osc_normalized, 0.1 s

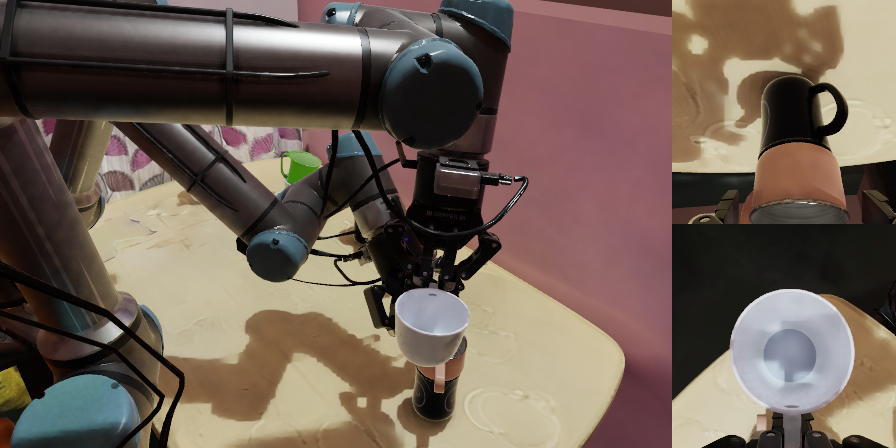R 380 -365 268, -23 -13 -96, -66 75 5, 12. L 450 -324 130, -5 -71 -71, 99 -10 3, 88. Camera 0 -677 655, 52 68 -52, 79 -61 0

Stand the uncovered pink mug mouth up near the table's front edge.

[0.000, 0.000, 0.000, 0.000, 0.000, 0.000, 1.00, 0.000, 0.000, 0.000, 0.000, 0.000, 0.000, -0.90]
